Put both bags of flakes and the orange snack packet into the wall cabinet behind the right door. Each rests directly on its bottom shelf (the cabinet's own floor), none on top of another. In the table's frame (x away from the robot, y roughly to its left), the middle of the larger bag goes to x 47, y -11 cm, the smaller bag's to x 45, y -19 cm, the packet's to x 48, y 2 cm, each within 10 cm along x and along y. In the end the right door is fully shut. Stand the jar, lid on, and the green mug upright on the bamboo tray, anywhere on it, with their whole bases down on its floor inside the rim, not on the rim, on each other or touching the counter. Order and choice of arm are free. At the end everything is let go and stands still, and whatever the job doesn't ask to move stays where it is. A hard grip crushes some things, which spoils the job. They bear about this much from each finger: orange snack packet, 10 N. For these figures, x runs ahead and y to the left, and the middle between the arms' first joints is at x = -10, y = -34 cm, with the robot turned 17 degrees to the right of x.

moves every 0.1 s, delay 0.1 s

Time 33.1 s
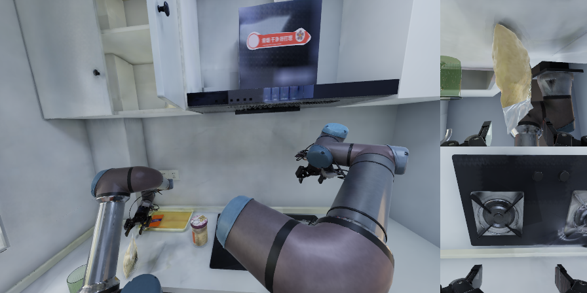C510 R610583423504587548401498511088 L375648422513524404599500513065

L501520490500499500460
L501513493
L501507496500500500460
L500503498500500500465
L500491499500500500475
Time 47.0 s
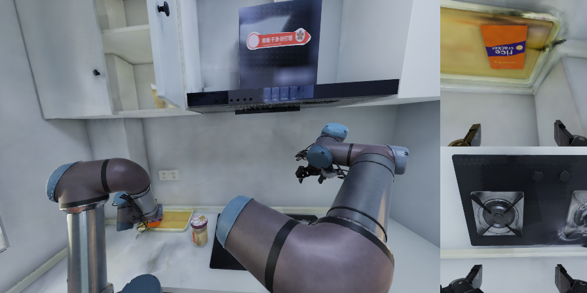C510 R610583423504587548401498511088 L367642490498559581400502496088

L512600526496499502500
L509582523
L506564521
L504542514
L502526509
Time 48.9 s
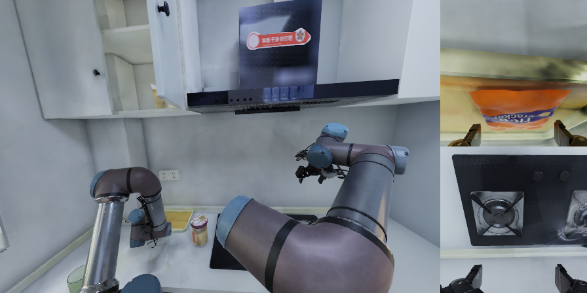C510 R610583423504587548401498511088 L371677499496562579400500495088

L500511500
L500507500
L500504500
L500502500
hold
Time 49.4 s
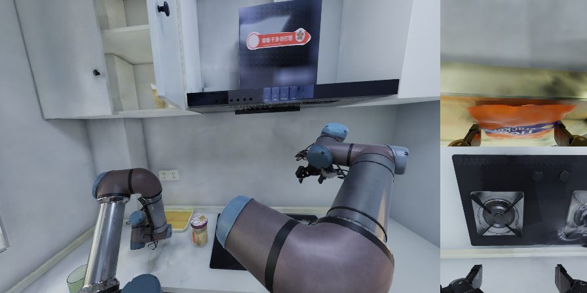C510 R610583423504587548401498511088 L371680499496562579400500495088

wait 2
L499500500500499500495
L499500500500499499495
L499500500500500499495
hold
L500489500
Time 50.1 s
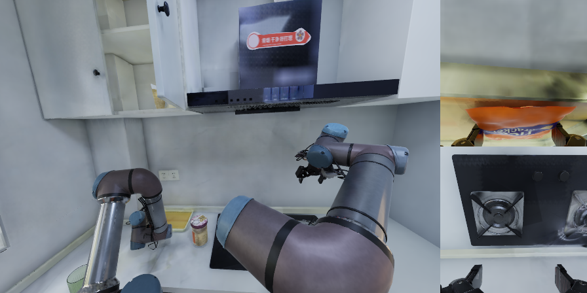C510 R610583423504587548401498511088 L371681499496562579400500494083

L500478499
L500455500
L500434499
L500422499
L500416499
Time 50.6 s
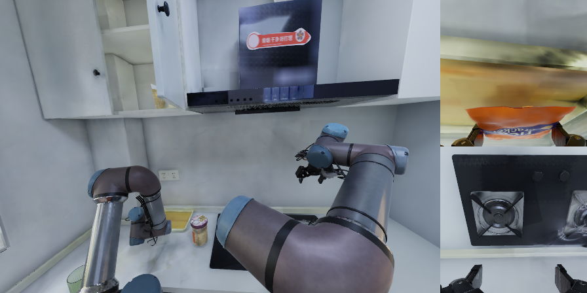C510 R610583423504587548401498511088 L371672499496562578400501495083

L500427498
L500439498
L500458499
L500473499
L500485500
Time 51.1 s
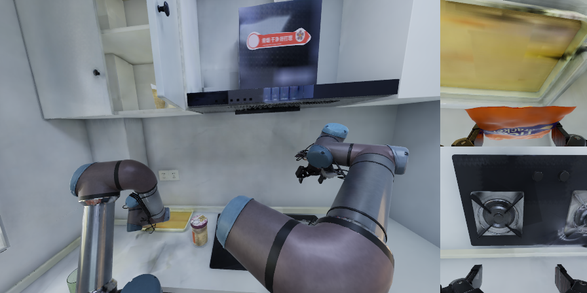C510 R610583423504587548401498511088 L371652499496562578400501495083

L500492500
L500495500
L500497500
L500497500
hold
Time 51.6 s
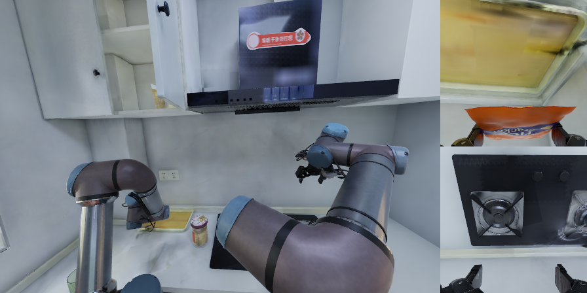C510 R610583423504587548401498511088 L371650499496562578400501495083

hold
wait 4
L501491494
L502481489
L505460477
L507443467500501500500
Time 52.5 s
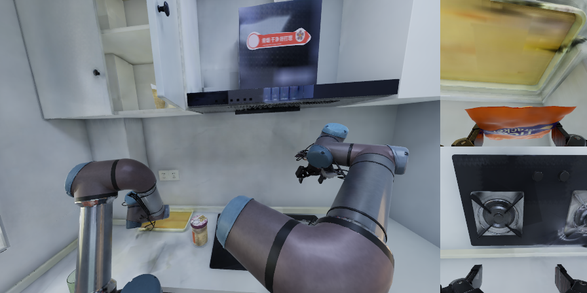C510 R610583423504587548401498511088 L371647498496562579400500495083

L509426458
L510416452
L511410448500502500500
L512407445
L512406444
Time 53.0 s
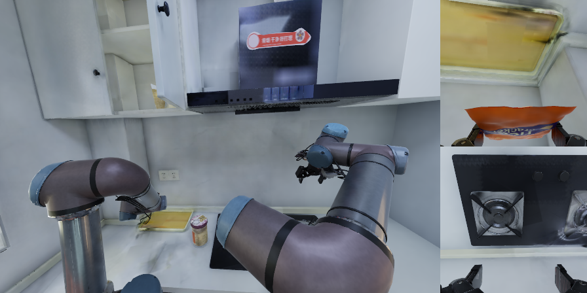C510 R610583423504587548401498511088 L374625486497561579400500496083

L512405444500502500500
L512405444
L512403445500503500500
L512403445
L512403445
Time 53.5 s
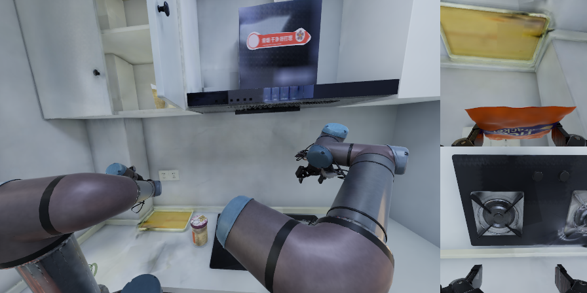C510 R610583423504587548401498511088 L377596470499562579400500498083

L512403444500502500500
L512403444
L512403444500502500500
L512403444
L511402447500502500500
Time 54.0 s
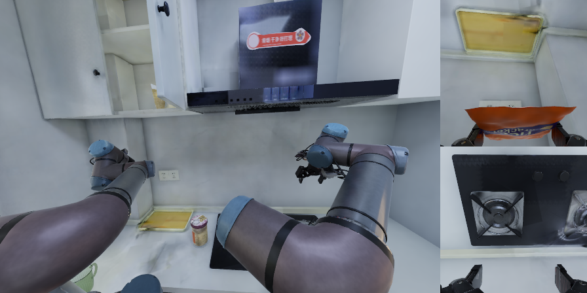C510 R610583423504587548401498511088 L380567454500562579400500500083

L509401449500502500500
L507400452500503500500
L506398455
L507398455
L508398455
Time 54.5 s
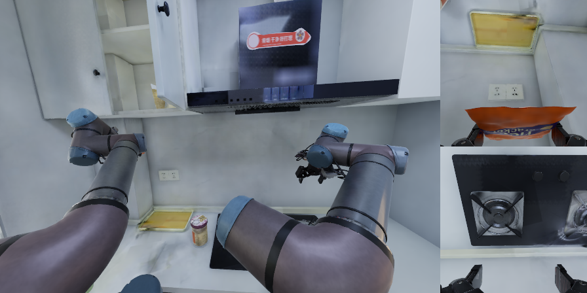C510 R610583423504587548401498511088 L382537439502561579400500502083

L509400454500502500500
L511401452
L513401453
L514401455
L511399470
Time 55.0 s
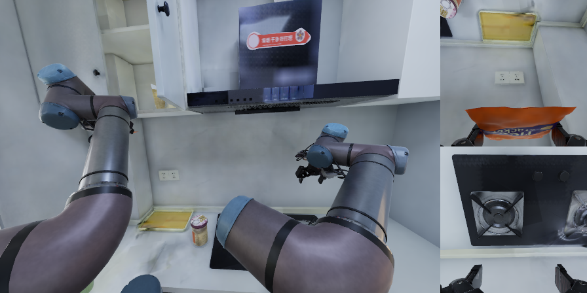C510 R610583423504587548401498511088 L385506426503561579400500504083

L508398484499501500500
L505415517
L504433545
L506460570500501500500
L509481586
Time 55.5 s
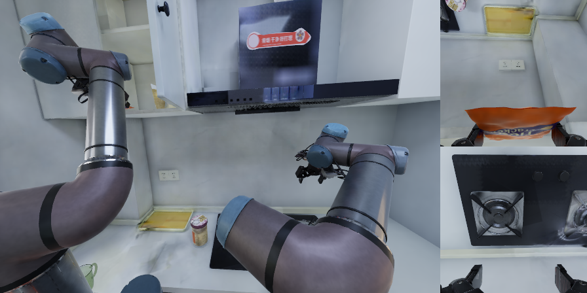C510 R610583423504587548401498511088 L388478424504561579400500505083

L510496595500502500500
L510504600
L509510592
L507514583
L506516560
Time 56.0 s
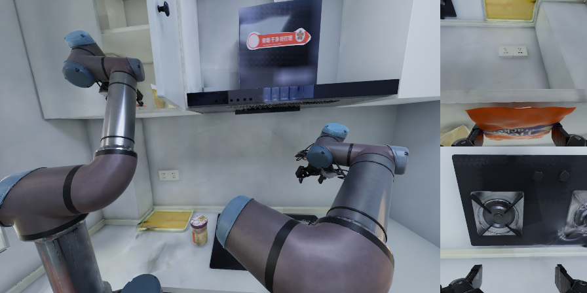C510 R610583423504587548401498511088 L390476451505561579400500506083

L504518540
L502514524
L501511514
L501506507500500500505
L501503503500500500505
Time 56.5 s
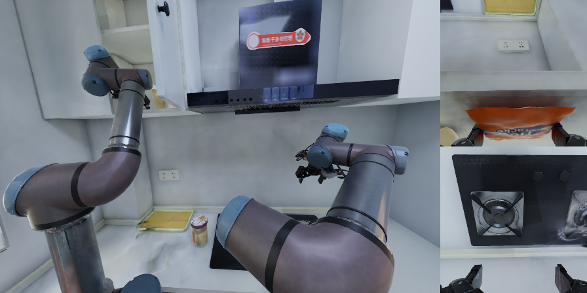C510 R610583423504587548401498511088 L391480463505561579400500507083

L501502501500500500505
L500502501500500500505
hold
hold
hold
